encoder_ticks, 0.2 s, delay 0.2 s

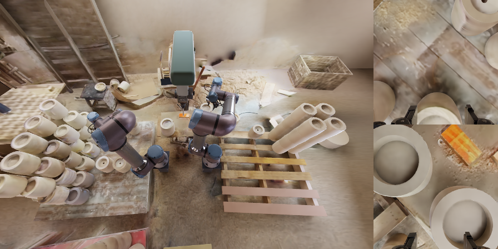R joints 71 -92 113 -111 -90 26, 470 -252 374, 0 0 -100, 71 71 0, 61. L joints 140 -76 116 -130 -90 5, 222 697 258, 0 0 -100, -71 71 0, 62. Camera -356 -5 1403, 52 -1 -86, 0 -100 0
2855,1006,3337,782,1027,2348,61,3636,1181,3373,573,1026,2110,62

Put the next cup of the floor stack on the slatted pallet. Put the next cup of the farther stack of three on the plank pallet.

2855,1006,3337,782,1027,2348,62,3466,1173,3257,697,1024,1941,61
